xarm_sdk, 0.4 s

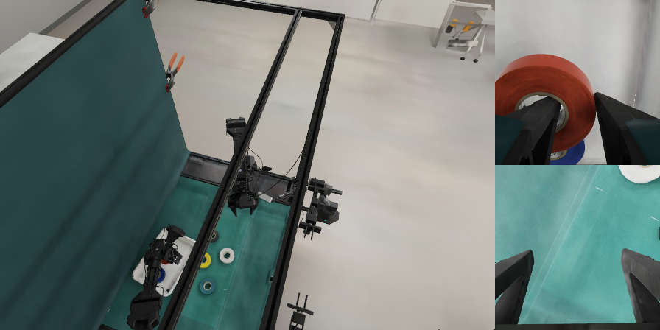R -113 -201 207, -16 38 -91, 89 46 4, 65. L 181 77 56, 0 0 -100, -99 13 0, 24. Camera -314 368 1459, 17 -55 -82, -95 -30 0
right.set_servo_cartesian([-112.6, -201.1, 206.8, 177.8, -24.1, 118.1])
right.set_gripper_position(845)
left.set_servo_cartesian([181.0, 76.9, 56.2, -179.8, -0.1, -97.7])
left.set_gripper_position(313)

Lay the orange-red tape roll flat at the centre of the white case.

right.set_servo_cartesian([-112.5, -201.2, 206.8, 177.8, -24.1, 118.1])
right.set_gripper_position(850)
left.set_servo_cartesian([183.6, 80.1, 17.7, -179.4, -1.0, -97.7])
left.set_gripper_position(0)
